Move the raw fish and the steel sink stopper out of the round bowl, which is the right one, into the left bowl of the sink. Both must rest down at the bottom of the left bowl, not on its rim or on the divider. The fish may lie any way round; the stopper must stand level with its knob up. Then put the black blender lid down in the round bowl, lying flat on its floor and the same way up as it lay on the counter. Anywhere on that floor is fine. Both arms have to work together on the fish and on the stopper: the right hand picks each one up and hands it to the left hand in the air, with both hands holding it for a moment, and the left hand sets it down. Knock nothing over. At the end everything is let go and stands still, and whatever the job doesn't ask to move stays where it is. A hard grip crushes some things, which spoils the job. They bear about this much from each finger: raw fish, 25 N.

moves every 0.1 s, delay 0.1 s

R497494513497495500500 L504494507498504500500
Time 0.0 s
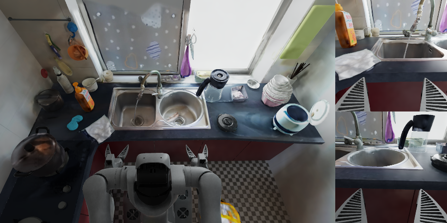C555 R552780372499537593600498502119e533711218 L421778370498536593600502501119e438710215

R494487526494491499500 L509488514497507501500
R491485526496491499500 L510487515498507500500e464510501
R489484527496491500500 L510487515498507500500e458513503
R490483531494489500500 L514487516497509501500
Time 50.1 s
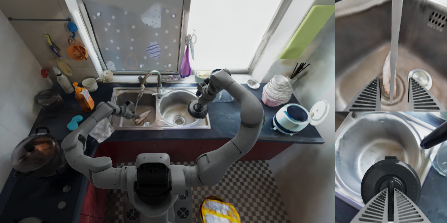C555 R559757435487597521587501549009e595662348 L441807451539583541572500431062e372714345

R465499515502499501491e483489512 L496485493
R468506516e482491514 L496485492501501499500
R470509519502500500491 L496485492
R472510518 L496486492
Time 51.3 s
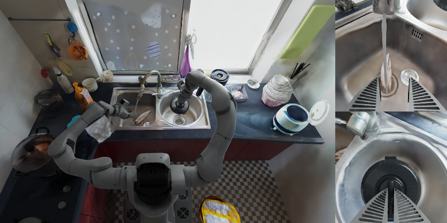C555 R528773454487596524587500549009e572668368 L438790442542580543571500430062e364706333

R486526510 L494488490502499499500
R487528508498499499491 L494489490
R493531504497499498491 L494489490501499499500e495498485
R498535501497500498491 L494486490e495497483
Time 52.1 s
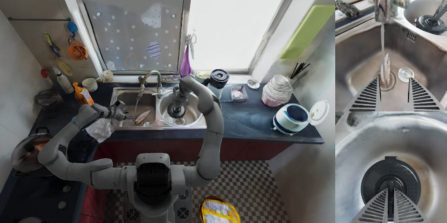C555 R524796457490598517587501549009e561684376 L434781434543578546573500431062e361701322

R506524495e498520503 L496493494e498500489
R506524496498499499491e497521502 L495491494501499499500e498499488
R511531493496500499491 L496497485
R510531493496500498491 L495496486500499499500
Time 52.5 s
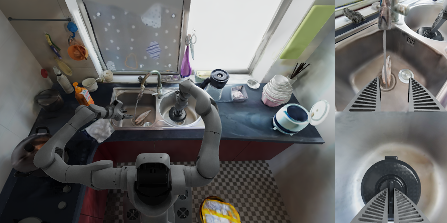C555 R527807456492599513587501549009e559692377 L433775431543577548574501433062e360698317

R506530494497500498491 L494488489
R506531494 L491486486501498499500e498504476
R504526495498500499491 L493497475
R503520499e493519500 L493507469496498498500
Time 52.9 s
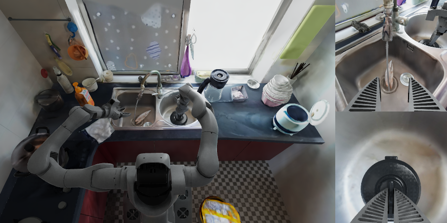C555 R530818453494599510587501549009e556700378 L430764429543573553575504434062e359695309

R500511499 L495515476495499499500e496527488
R499505498 L500519485495500499500e498517498
R499500500500499500527 L501502499
R499500500500499500527 L500497502
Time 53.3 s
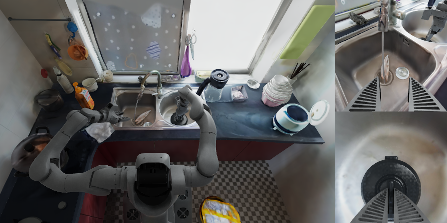C555 R530822453494599509587501549012e555705378 L429767422543575550576501434062e359701304

R499499500500500500522 L501498501
R500499500500500500505 L500498501
hold
hold
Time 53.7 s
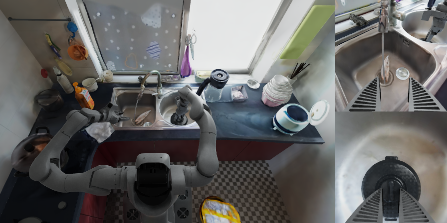C555 R530822453494599509587501549035e555704378 L429766422543574551575501434062e359701304

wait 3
R500487500
R500475500 Le500512502
R500466501502500501500 Le500514502
R499463500503500502500 L503497501
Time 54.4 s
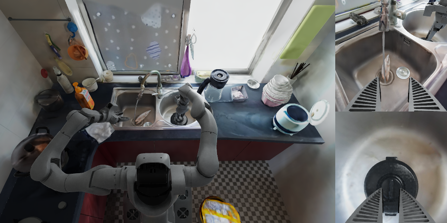C555 R530816453494599509587501550035e557700378 L429767422543575551576501434062e358703305

R500460501504501502500
R500474502503501501500
R500475500503500502500e518484493
R499469497504500502500e523481490
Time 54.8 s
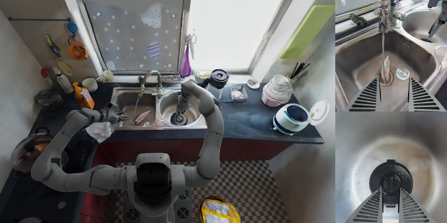C555 R530804452493599513587500550035e564689376 L429766422543574551575501434062e358704305

R503465496504501502500 Le500508501
R501475496 Le500508501
R500479497502501502500
R499481495
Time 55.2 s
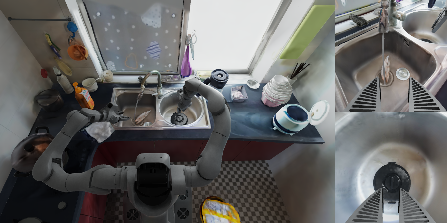C555 R530793451490598517587500549035e572682372 L429766422543574551575501434062e358706305

R499482497502500501500
R499485497
R499488497
R499490498501501501500
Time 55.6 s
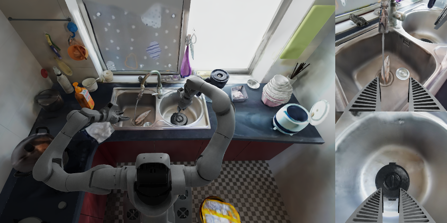C555 R531787449490598519587500550035e575678370 L429766422543574551575501434062e358706305

R499493498
R499494499
R498494499
R499494498501500501500
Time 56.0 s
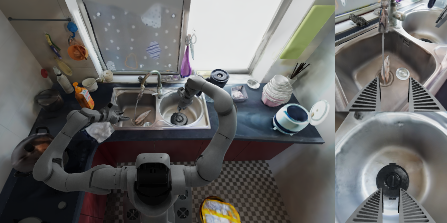C555 R531784449489597519587500549035e576676369 L429766422543574551575501434062e358706306

R499495498
R499495499
R499497500
hold
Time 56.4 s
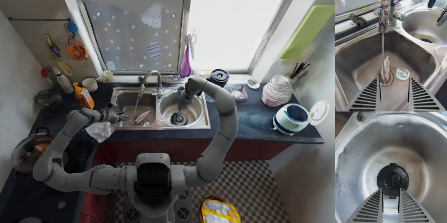C555 R531782448489597520587500549035e578675368 L429766422543574551575501434062e358706306

hold
hold
hold
hold
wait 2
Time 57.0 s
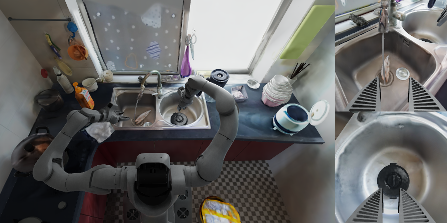C555 R530782448488597520587500549035e578675367 L429766422543574551575501434062e358706306

hold
hold
hold
hold
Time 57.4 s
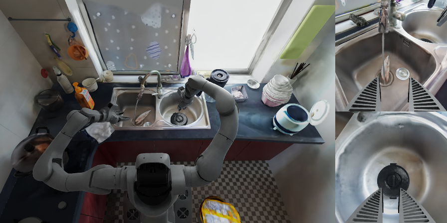C555 R530782448488597520587500549035e578675367 L429766422543574551575501434062e358706306

hold
hold
hold
hold
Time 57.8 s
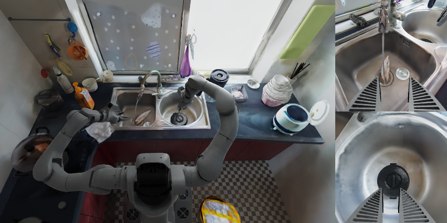C555 R530782448488597520587500549035e578675367 L429766422543574551575501434062e358706306

done
